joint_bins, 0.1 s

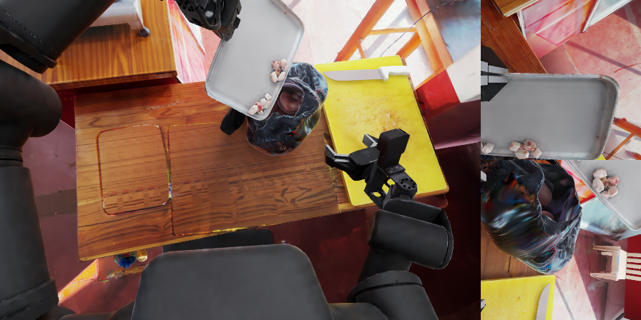R joints 21 -12 -27 -152 0 71 41, 364 -322 225, 79 23 -56, 28 -96 0, 107. L joints -103 13 -87 -56 148 68 56, 563 -6 371, 32 -20 -93, -42 -91 6, 3. Camera 150 8 859, 24 -9 -97, -2 -100 9

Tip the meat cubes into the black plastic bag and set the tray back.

128 128 128 128 128 128 128 255 127 127 128 126 128 127 130 0
